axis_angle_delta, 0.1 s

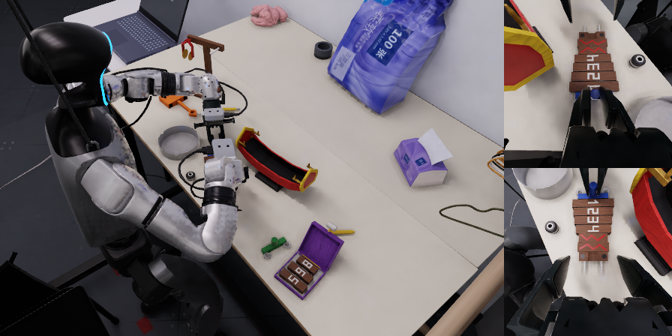R 259 -36 46, 16 55 -82, 96 -29 -2, 71. L 297 87 32, -22 -65 -73, -95 32 0, 14. Camera -8 -657 851, 32 58 -75, 88 -48 0

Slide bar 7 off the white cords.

right position: 0.0 0.0 0.0; rotation: -0.91 -0.16 -0.39 0.1; gripper: 7.2
left position: -0.1 0.3 -0.3; rotation: 0.60 0.67 0.44 1.3; gripper: 0.0
